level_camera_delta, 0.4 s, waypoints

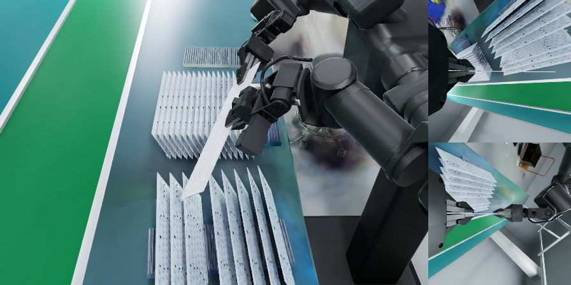R 78 596 896, -37 30 -88, -81 -56 15, 3. L 44 605 733, -45 77 45, -81 -57 14, 3. Camera 983, 0 67 74, 100 0 0

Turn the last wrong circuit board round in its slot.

R501500500500501499527 L500500500500500500497
